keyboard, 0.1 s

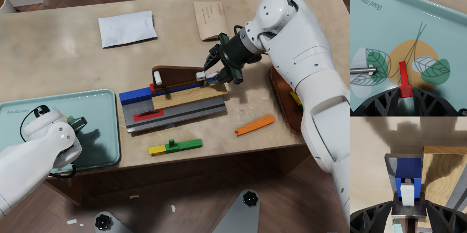R 86 737 483, -58 81 -8, 22 6 -97, 36. L -313 804 330, -29 87 41, 81 0 58, 15. Camera 824, 0 90 43, 100 0 0

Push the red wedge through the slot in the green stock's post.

R> d1 r5 l1 x36 L> x15
